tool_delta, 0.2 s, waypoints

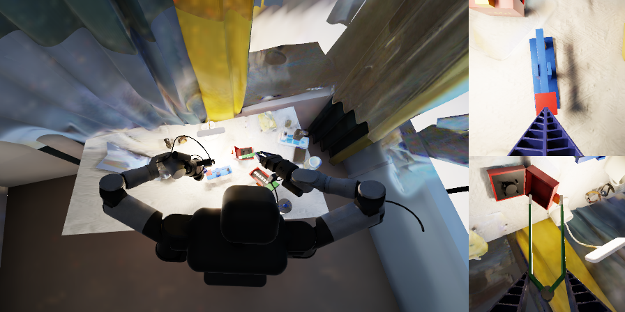R 141 1060 350, -56 60 56, -82 -46 -33, 41. L -141 1182 283, 49 87 11, 22 0 -98, 0. Camera 1297, 1 95 30, 100 -1 0

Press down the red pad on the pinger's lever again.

R476471513520500527499 L500500500500500499501
